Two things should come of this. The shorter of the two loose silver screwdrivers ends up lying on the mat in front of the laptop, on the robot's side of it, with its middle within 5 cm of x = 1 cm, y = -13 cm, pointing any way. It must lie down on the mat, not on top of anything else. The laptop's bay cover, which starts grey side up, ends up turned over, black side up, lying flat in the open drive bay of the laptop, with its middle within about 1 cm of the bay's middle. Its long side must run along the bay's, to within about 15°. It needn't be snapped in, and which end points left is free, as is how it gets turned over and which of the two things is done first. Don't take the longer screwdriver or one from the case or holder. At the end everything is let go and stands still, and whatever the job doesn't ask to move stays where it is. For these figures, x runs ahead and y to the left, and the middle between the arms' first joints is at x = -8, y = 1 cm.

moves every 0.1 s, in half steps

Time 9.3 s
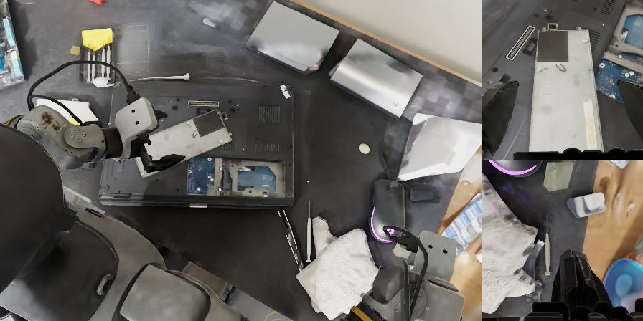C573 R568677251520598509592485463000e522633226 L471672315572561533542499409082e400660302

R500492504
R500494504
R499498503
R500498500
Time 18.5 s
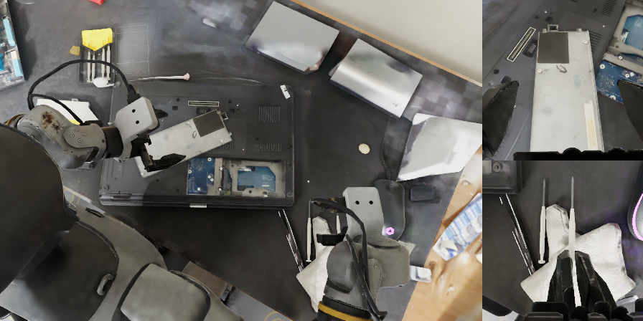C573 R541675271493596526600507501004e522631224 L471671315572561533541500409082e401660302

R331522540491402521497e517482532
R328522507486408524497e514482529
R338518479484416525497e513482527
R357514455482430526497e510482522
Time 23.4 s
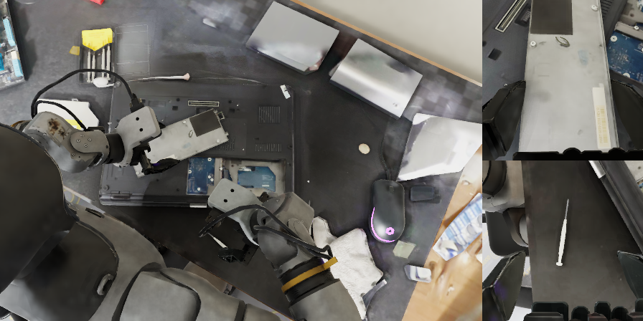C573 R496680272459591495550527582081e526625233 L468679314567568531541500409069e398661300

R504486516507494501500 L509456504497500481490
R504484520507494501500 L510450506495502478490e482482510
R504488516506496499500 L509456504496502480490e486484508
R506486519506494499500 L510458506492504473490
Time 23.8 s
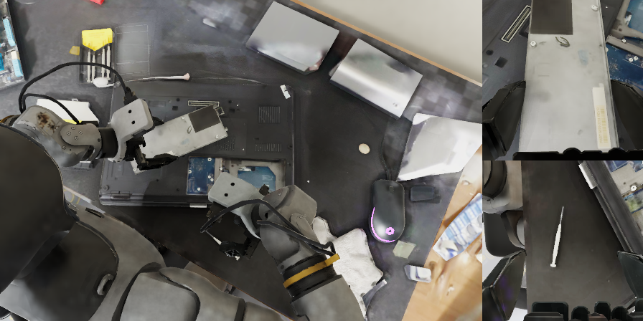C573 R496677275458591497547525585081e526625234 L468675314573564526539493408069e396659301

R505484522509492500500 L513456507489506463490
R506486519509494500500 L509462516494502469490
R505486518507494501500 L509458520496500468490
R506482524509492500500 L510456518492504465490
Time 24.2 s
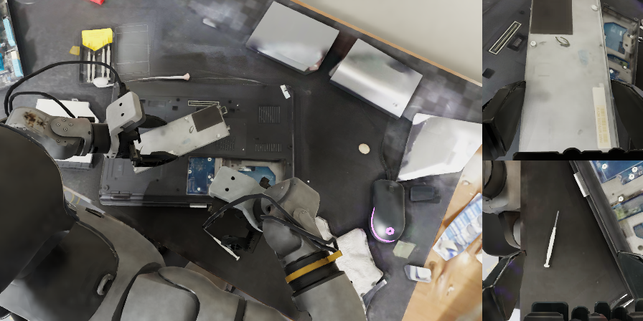C573 R497675278457590499543521588081e526625236 L469671313583553517533478408069e392659297

R506484524508492498500 L505464518495502471490
R504486520507492501500 L507460521496502468490
R505486522509492500500 L508458519491504464490
R506488519509494500500 L505464518494500469490
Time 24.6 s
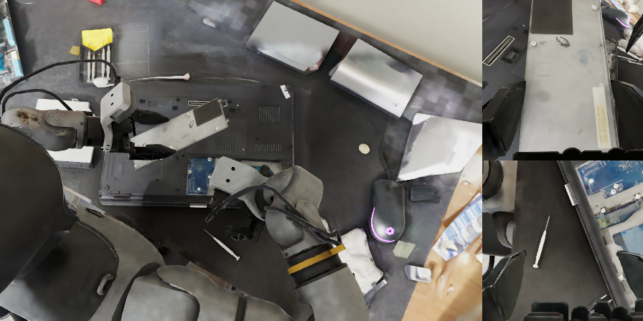C573 R497672282457590501538517591081e527625238 L470668314591540511526466410069e389659293

R506486519509494500500 L505462518494502469490
R506482524509492500500e502490512 L504458516494504464490
R505484522509494500500e502488512 L502464517495502471490
R503486519507494501500 L502464517494502469490
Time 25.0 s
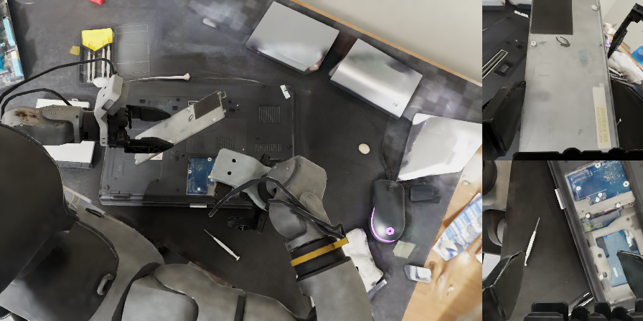C573 R498670286457590504534512593081e527624240 L470664315596526505517456412069e389660291

R502484520506494503500 L504458516492504465490
R503484521507494501500 L501464515494502469490
R505484522507494501500 L501464515494502469490
R506484524509492500500 L500462513492504465490
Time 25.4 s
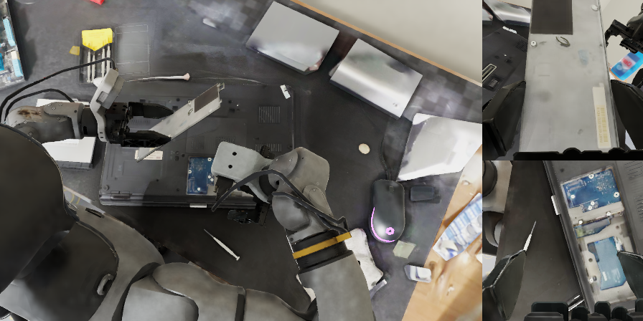C573 R498667289455589505530510595081e527624242 L471661316599510501506447415069e390662289

R507486521509494500500e501486511 L500466513494502472490
R507484521509494500500e501482511 L500464513493502470490
R505482522509492500500 L500460512492504465490
R501486518508494502500 L500464513495502471490
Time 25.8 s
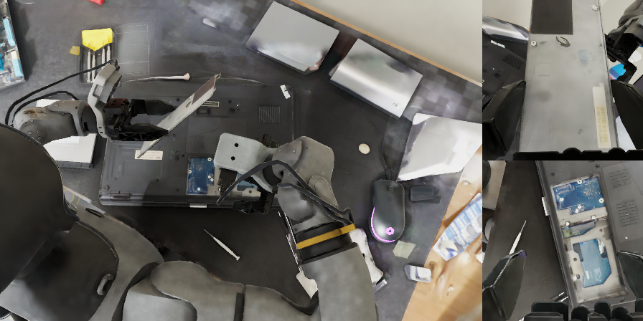C573 R499664293455589507525504597081e528623244 L471658318600495498495441419069e392664288

R502484520508494502500 L500462512494504469490
R505480525510492501500 L500458509490506465490
R505482525509494500500 L500462509492504468490
R505490513506498499500e501484506 L499468507496502477490
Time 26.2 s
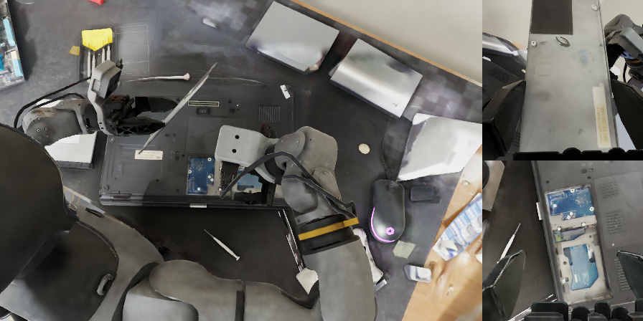C573 R499662296454588509521501598081e528623246 L471655319598480496484437424069e395665288

R505496504e500480500 L500472504499502482490
R502496504 L500470504498502480490
R497496504 L499470507498502480490
R500494504 L499470507498502480490
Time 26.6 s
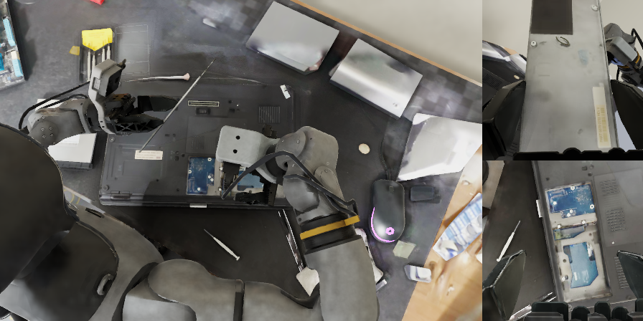C573 R500662296454588508520501598081e528621246 L472653319596473495478436426069e396666288

R500494504 L499470507498500480490
R500494504 L500472504499500482490
R502496504 L497476504501500486490
Re500488500 L497478504503500489490
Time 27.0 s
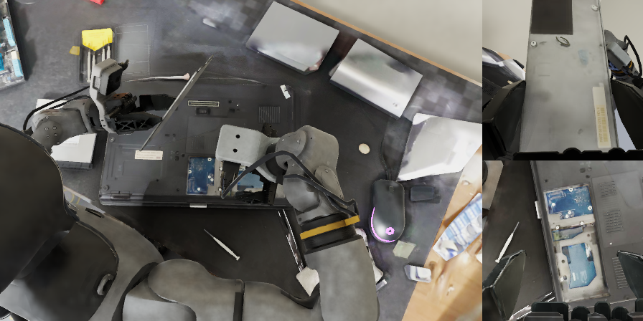C573 R500662296454588510521500598081e528621246 L472652319595468494474435428069e398667288

Re500488500 L497478504504498491490
R498504496 L499478503503498494490
R498506496 L499478503503498494490
L499482503503498494490
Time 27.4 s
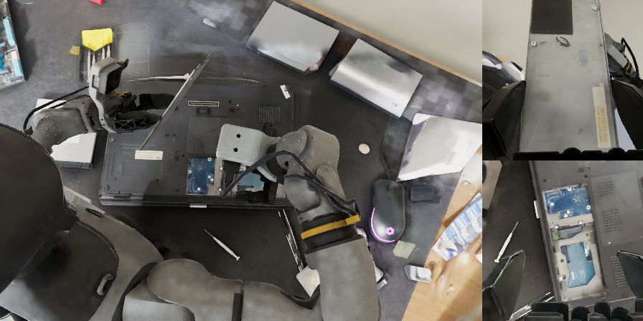C573 R500662296454588510521500598081e528620246 L472651319594466494473436428069e398667289

L499490503
L499494503
hold
hold
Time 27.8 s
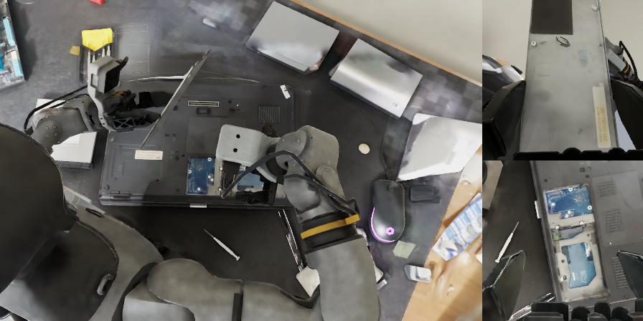C573 R500662296454588509521500598081e528620246 L472650320594465495473437427069e398667289

hold
hold
R493500504498500505500e500506504
R468498513499504523500e501520511
R436492528500510550500e501544518
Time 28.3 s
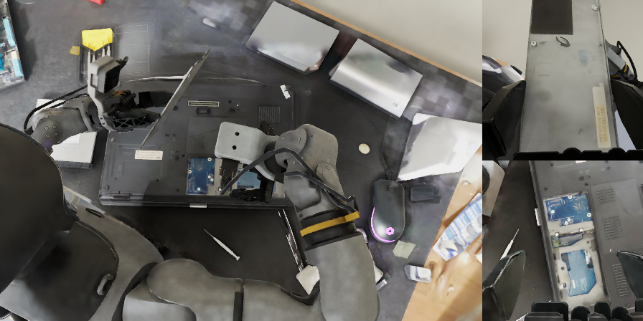C573 R496662297446584509522503598081e528623247 L472649320594465495473437427069e398667289

R411480542501520577500e494566519
R404460555500530596500e487584518
R415440562496540609500e477596512
R441426567492546618500e466600505
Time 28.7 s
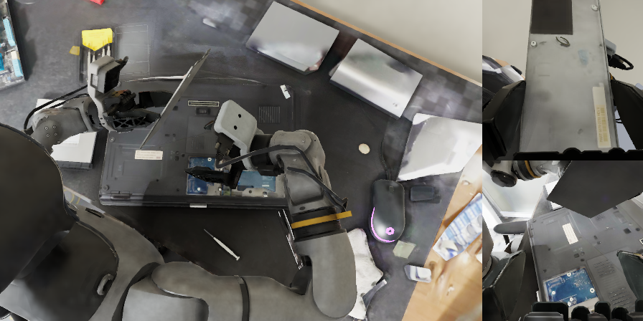C573 R481658305414548519531519593081e526636250 L472649320593465495472437427069e398667289

R475422566486550620500e456596494
R508430560483550614500e450586488
R531444549482546601500e450572484
R541462537485538581500e456554483
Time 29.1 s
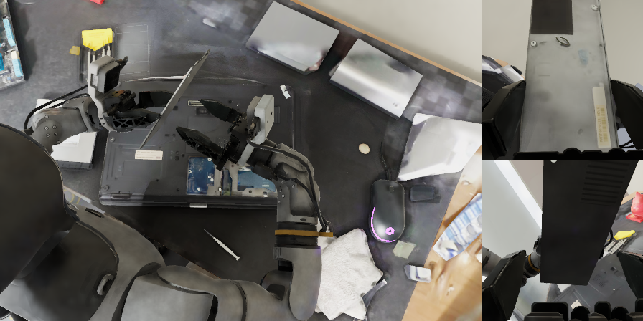C573 R480648317415483550534556576081e517653248 L472649320593465495472437427069e398667289

R535476522492524552500e469532490
R518486508497510524500e486514496
R504490500500502509500
R495494496
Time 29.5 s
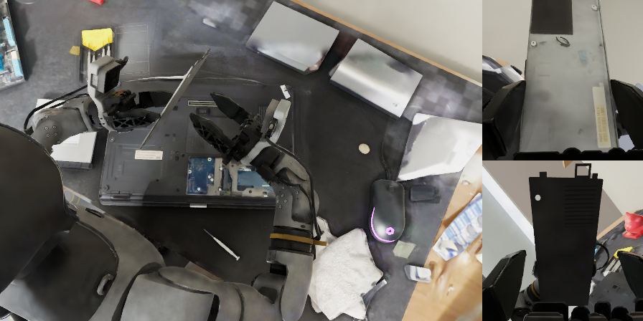C573 R484646319423472558531563572081e513656247 L472649320593465495472437427069e398667289

R494494497
R493494495
R493494495
R494496497
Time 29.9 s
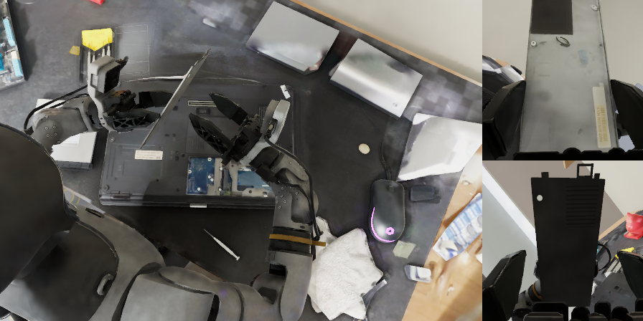C573 R484646319423471557530563572081e513656247 L472649320593465495472437427069e398667289

R496498497
hold
hold
hold
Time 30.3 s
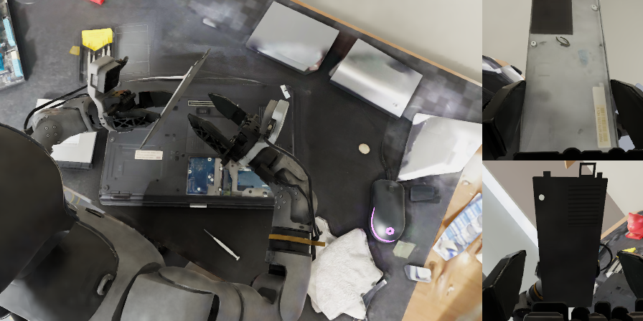C573 R483645319423471557529563572081e513656247 L472649320593465495472437427069e398667289

hold
R493498504502502504500
R486496508501504506500
R484496509501506506500
R484498509503506505500
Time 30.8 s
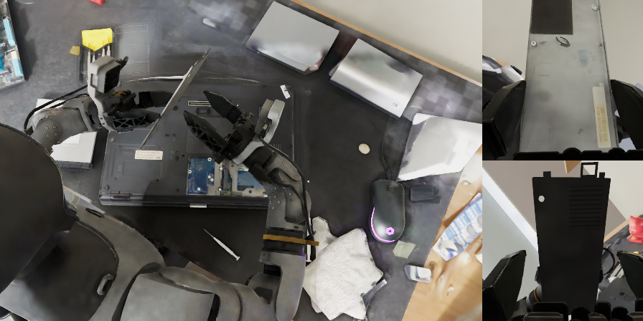C573 R482645320425468558529563572081e512658247 L472649320593465495472437427069e398667289

R484498509503506505500
R484500509503506505500
R485502506
R487504505501504502500
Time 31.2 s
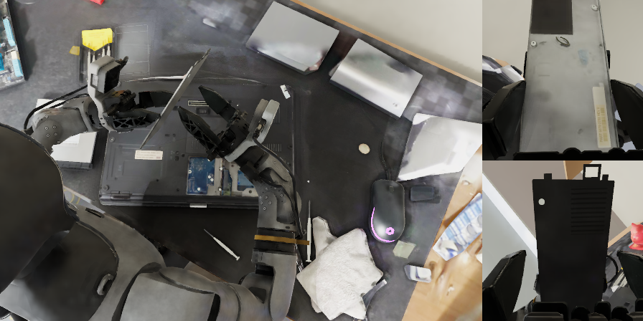C573 R479644321429463560528563572081e509660247 L472649320593465495473437427069e398667289

R487504505
R487502505
R487502505
R487502505500500500500
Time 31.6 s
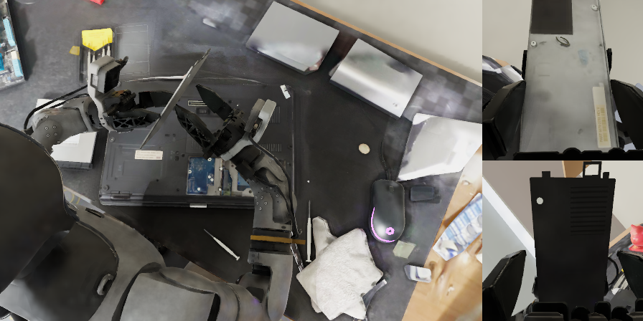C573 R478644322430462561529563572081e508661247 L472649320593465495473437427069e398667289

R487500505
R487500505
R487500505
R487500505502500499500
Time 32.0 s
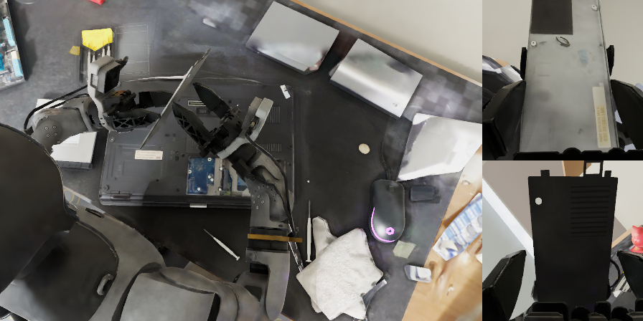C573 R477643322431462561528564572081e507661248 L472649320593465495473437427069e398667289

R487500505
R488500507
R487500505499500498500
R487500505
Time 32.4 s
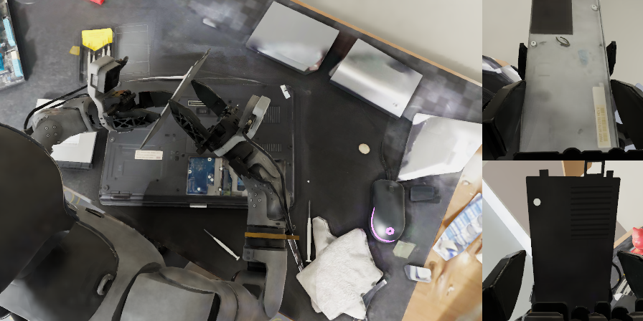C573 R476643323432461562529563572081e506662249 L472649320593465495473437427069e398667289

R489502504
R492504502502500499477
R492504502502500499477
R494504501501500497487
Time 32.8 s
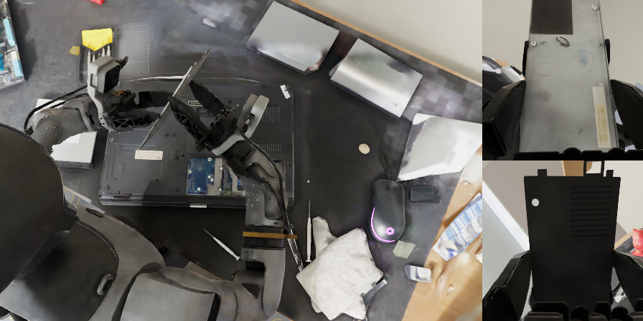C573 R476643324432460562529563572069e506662249 L472649319593465495472438427069e398667289

R493504499499498498490
R493502499499498498490
R493502499499498498490
R495502498
R496502500
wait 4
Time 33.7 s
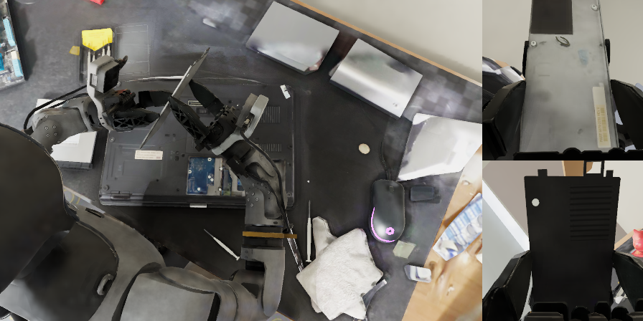C573 R476642324432460562529563572069e506662249 L471649320593464495472438427069e398667289

L500500500500502500514
L500500500500502500513
L499498498500502500509
R509490500505504504490
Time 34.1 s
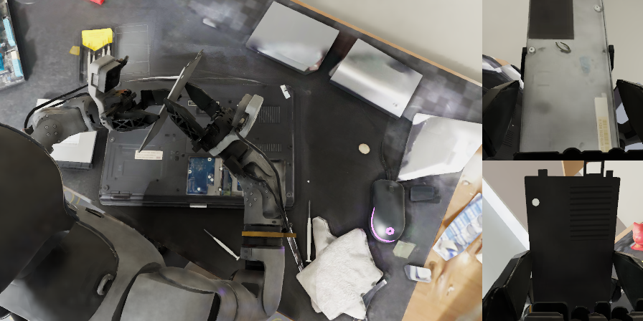C573 R474644324430463561529564572069e506662249 L472650320594466494473437427080e398667289

R509492500504504503490
R507494501
R504496500
R508500493500496491490 L489498504
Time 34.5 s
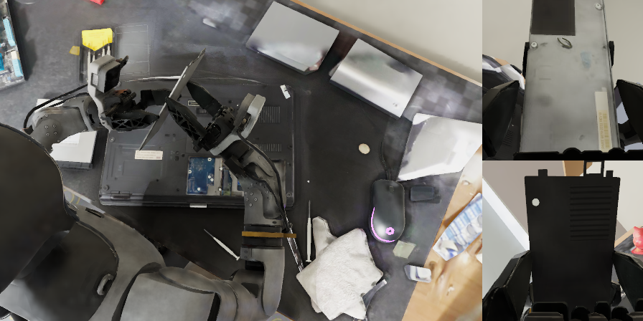C573 R475643324431462561529563572069e506662249 L471649320594465494472437427080e398666289

R512504489500492479490 L478496510
R512506484500488475490 L472496515
R512504484501486472490 L469498519
R512508484500486470490 L468498517
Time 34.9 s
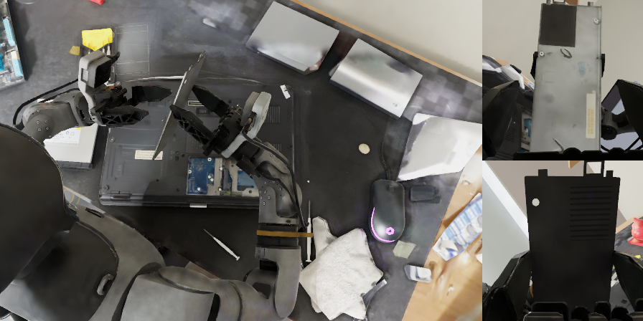C573 R477643321423470556532558575069e511658249 L468649321594465493472438427080e396665290

R513508486500488470490 L469498519
R516510484500488466490 L475500513
R520512482501486461490 L481502511
R522514481501484456490 L484502509
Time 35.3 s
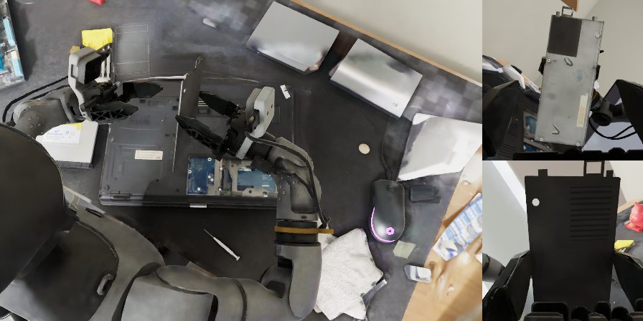C573 R479644317413488547536549579069e518651250 L464649323593465493471437427080e393664290

R520516482499484457490 L487502509
R518520483499482457490 L487502509
R518522483499482457490 L486504508
R517522486498484455490 L484504509
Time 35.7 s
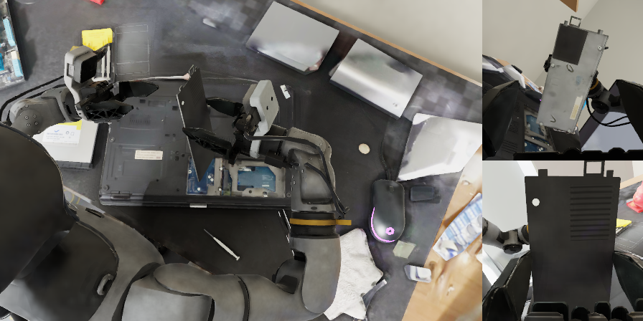C573 R482646314407511536537538584069e522644252 L462649323593465493471437427080e392663290

R517524486498486455490 L484504509
R517526486498484455490 L484502509
R517528486500484454490 L484504509
R518530488500484454490 L484502509
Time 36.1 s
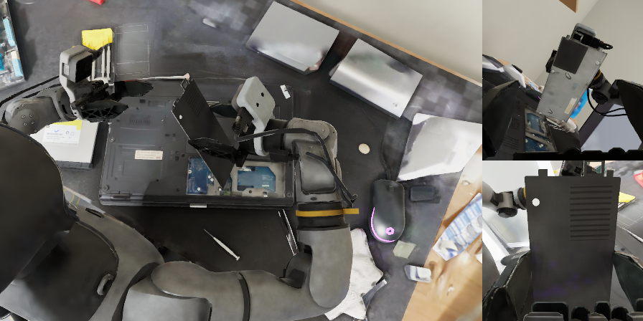C573 R483649311409532527536530588069e524638253 L460649323593465493471437428080e391663290

R518532488500484454490 L487504509
R519534489501486456490 L487504509
R521536488501486456490 L486504508
R517524493502492470490 L489502508
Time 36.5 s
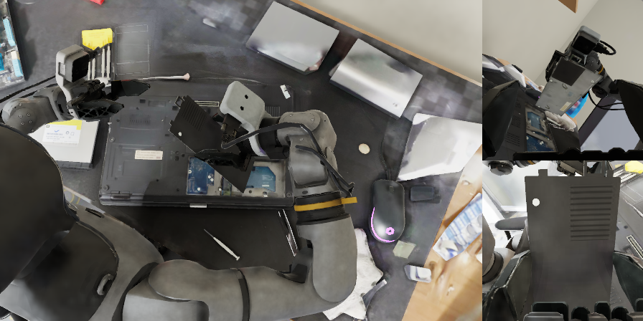C573 R485654308418555516531520593069e526633255 L458650324593465493471437428080e391662290

R518522495502492470490 L489502508
R519526494502490467490e505470502 L487502509
R519524497503492469490e505470502 L489502508
R518528495502492470490 L489502508
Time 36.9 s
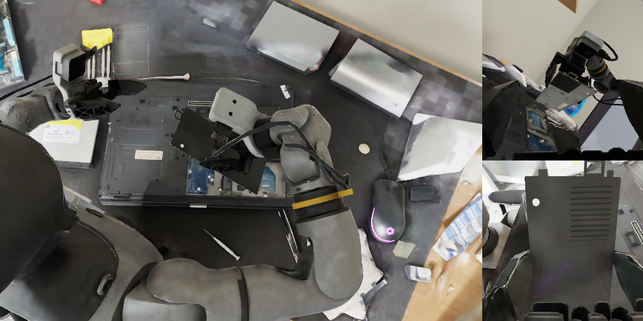C573 R486658306427568510527515595069e526630256 L457650324593465493471437428080e390662290

R518530495503492469490 L488502507
R520524498504492470490 L488504507
R520526498503492469490 L489502508
R521528497504492466490 L487502509
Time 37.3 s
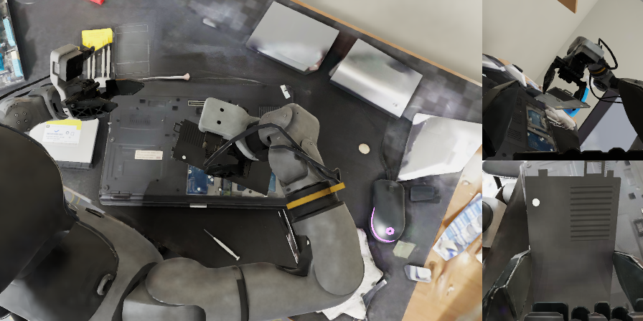C573 R487663304439579505521510597069e526628257 L456650325593465493471437428080e390661289

R520526498503492469490 L489502508
R521528497503492469490e501478506 L489502508
R522528499504492466490e500476509 L488504507
R521526497503492469490 L488504507
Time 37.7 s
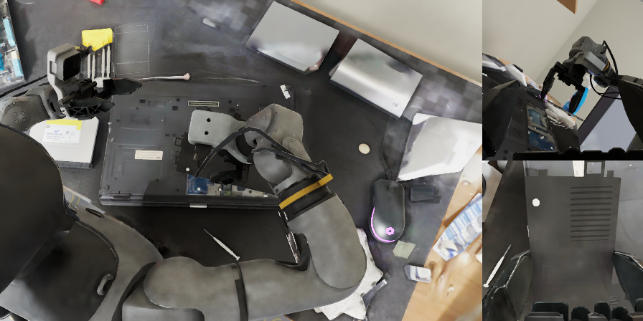C573 R489667302453588501514506599069e526625258 L454650325593464493471437428080e389661289

R520528498502494470490 L490502508
R521528500504494470490 L493502508
R521526500506494469490 L495502507
R518518504506496478490 L495502507
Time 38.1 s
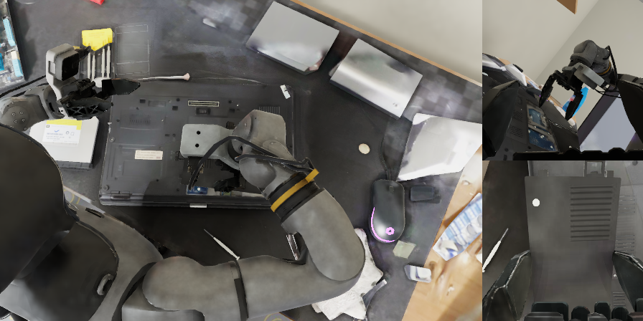C573 R490672300467594499508504600069e526624260 L454650325593464494471437428080e389661289

R515514507506498481490 L497500506
R515516507504498482490 L496500505
R515516507505498479490
R515516507506498481490
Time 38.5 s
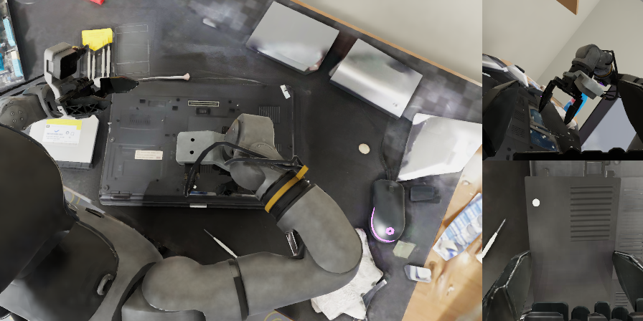C573 R491675299474597497505504600069e526625261 L453650326593465494472437427080e389661289

R515514507506498481490
R515512507505498484490e497490511
R512510509505500488490e498490508
R509510509505502493490
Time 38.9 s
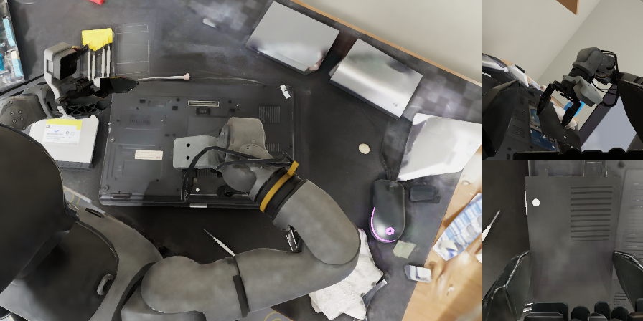C573 R492677299483598498501502600069e525624263 L453650326593465494472437427080e389661289

R508510510504504495490
R506508511504504495490
R508508510503504496490
R508508510503504496490
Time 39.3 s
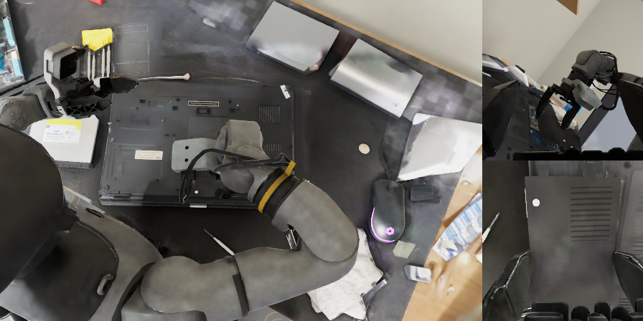C573 R491679298483598497501503600069e525624264 L453650326593465495472437427080e389661289

R508508511504504495490
R509508513506504494490
R511508512504504495490
R508506511504502495490
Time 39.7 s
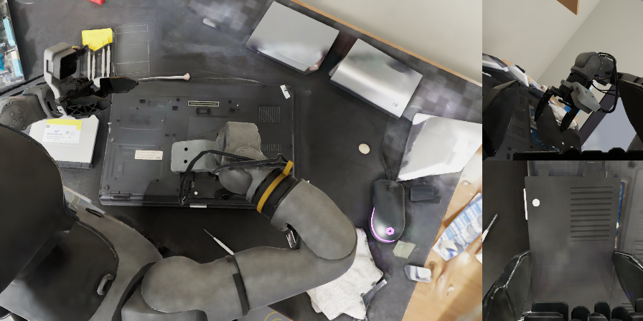C573 R491680298483599497501503600069e525625264 L453650326593465495472437427080e389661289

R508506511504504495490
R508508511504504495490
R508508511504504495490
R508506511504502495490
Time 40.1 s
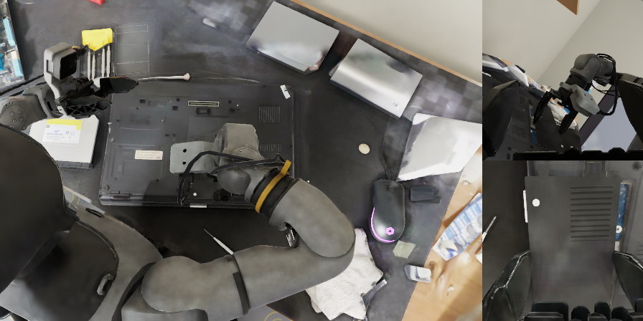C573 R490682298484599497501503600069e524626265 L453650326593465495472437427080e389661289

R509504513506504494490
R511502512504504495490
R511502512504504495490
R511502512505504497490
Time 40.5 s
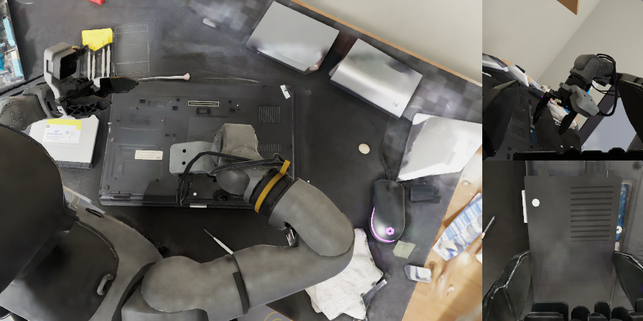C573 R490682298484599497501503600069e524626265 L453650326593465495472437427080e389661289

R511502512505504497490
R510500510504504498490
R509498509
R506500506
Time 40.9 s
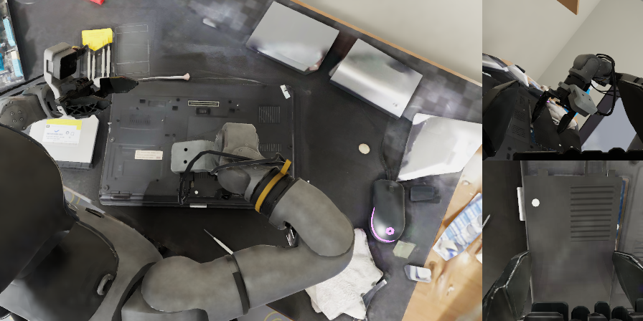C573 R491682299485599499502501600069e524626265 L453650326593465495472437427080e389661289

R505500504
hold
hold
hold
hold
